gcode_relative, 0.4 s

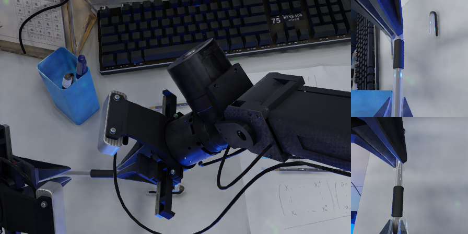R 290 103 98, -4 78 -62, 100 -2 -10, 7. L 286 187 96, 55 -66 -51, -65 3 -76, 10. Camera -5 0 715, 52 5 -85, 1 -100 -6

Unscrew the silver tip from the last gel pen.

T1 G91 G1 X-1.8 Y-1.0 Z-0.3 A-0.5 B-17.0 C-0.3 S0.0
T2 G91 G1 X0.6 Y0.4 Z0.0 A0.3 B16.3 C0.1 S0.0
